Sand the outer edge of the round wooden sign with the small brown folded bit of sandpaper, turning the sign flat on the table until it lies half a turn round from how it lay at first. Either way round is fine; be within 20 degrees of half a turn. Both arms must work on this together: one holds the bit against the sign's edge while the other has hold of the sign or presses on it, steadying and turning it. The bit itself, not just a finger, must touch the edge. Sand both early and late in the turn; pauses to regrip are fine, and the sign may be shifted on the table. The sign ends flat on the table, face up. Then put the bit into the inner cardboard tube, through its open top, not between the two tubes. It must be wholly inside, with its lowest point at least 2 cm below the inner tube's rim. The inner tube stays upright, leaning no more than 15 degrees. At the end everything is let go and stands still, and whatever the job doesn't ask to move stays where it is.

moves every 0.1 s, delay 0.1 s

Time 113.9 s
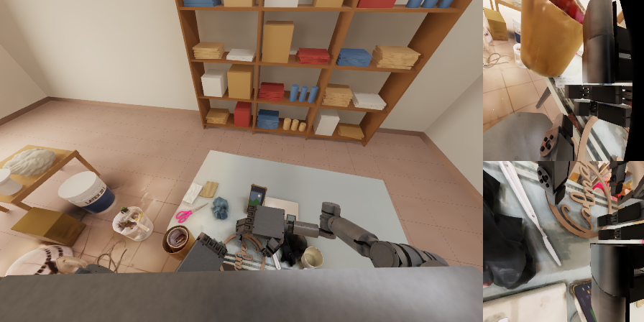C548 R511695307492598483553490416090e584614273 L459699296468589533492463593013e398623248 E500548

R501499498e497503487 L500502500e508496494
R498496499499503501500e480514464 L500503500e509496494
R499498501500505500500 L500503500e509496495
R501500497501503500500 Le507496495
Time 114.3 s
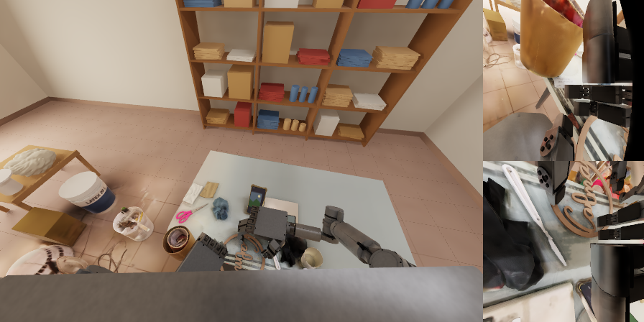C548 R512696307492598483549490414090e582616268 L460700296469589533493463593013e398624247 E500548

R500500497500503500500e499505483 Le506496496
R500500497500503500500e499505483 Le506496497
R500500497e501502489 Le505496497
R500499498500502500500e500500491 Le505496496
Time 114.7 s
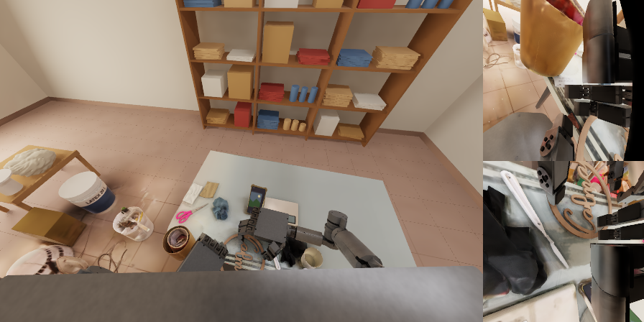C548 R512696306491598484546490412090e578618260 L460701296469589533493463593013e399624247 E500548

R501499498500503500500 Le505496497
R500499497500504500500 Le505496497
R500499497500503500500 Le505496497
R500499497500503501500e501499492 Le505496497
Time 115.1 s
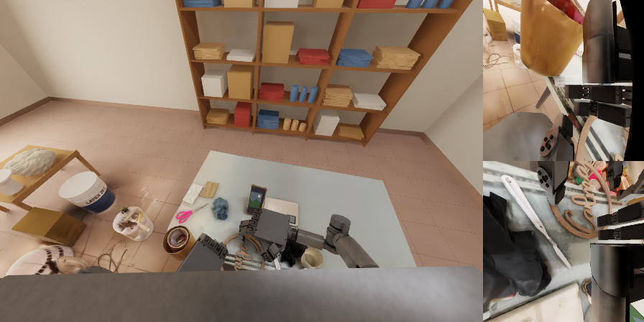C548 R512696305490598485541490409090e576619254 L460701296469589533493463593013e399624247 E500548

R500499498e502499492 Le504496497
Le504496497
Le504496497
Le504496497
